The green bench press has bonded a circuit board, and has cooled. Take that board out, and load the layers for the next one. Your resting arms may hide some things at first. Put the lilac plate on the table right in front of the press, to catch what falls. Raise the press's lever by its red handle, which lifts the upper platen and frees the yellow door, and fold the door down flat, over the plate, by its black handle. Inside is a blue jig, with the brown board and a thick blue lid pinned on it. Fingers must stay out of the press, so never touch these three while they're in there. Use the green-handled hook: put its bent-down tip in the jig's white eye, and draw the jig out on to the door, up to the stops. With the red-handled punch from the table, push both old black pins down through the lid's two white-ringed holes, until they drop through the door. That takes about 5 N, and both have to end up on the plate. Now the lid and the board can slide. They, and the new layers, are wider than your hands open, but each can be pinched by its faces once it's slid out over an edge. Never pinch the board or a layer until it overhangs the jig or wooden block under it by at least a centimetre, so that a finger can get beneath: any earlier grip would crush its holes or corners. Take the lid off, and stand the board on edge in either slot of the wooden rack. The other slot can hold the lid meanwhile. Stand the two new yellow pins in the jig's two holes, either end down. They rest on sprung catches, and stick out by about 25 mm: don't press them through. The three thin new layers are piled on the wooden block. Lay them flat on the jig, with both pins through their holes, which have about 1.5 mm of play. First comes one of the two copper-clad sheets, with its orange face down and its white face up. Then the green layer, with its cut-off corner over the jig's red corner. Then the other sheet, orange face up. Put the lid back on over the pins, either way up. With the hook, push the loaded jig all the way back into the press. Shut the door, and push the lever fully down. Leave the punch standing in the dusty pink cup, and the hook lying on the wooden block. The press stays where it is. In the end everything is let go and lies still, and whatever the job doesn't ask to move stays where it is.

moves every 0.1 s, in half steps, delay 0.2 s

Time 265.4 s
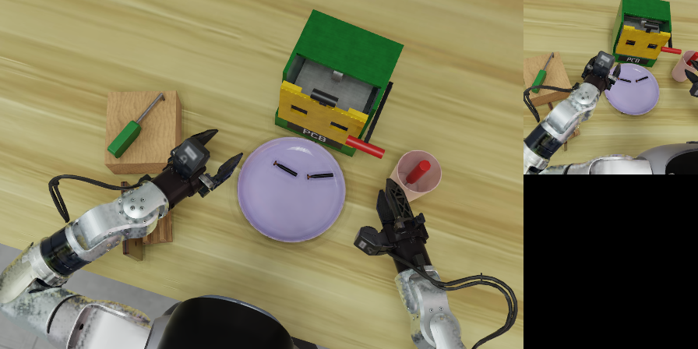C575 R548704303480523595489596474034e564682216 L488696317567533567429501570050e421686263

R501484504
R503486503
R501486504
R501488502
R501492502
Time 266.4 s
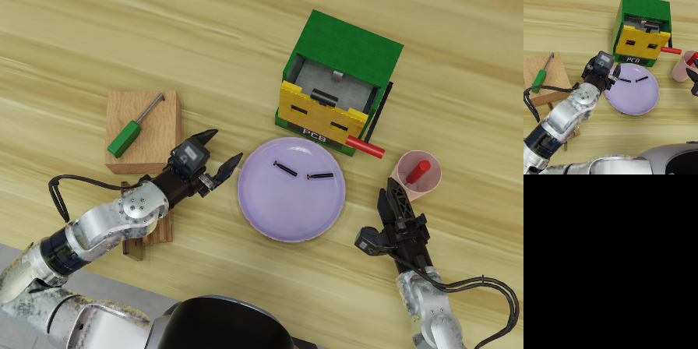C575 R548702303480521596489597477034e565682215 L488696317567533567429501570050e421686263

hold
hold
hold
hold
hold
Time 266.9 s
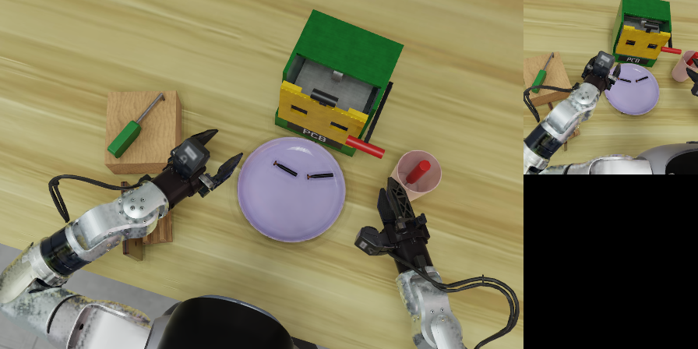C575 R548702303480520596489597477034e565681215 L488696317567533567429501570050e421686263

hold
hold
hold
hold
hold
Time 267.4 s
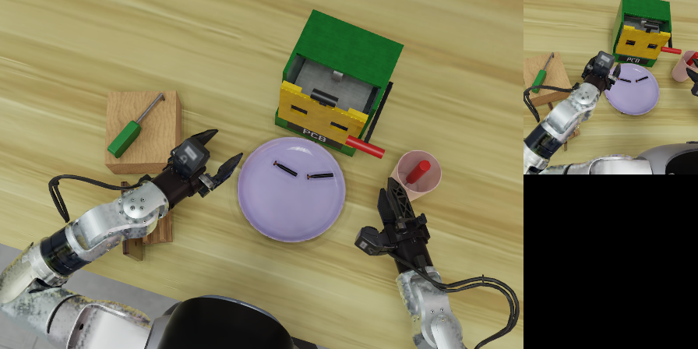C575 R548702303480521596489597477034e565682215 L488696317567533567429501570050e421686263

done
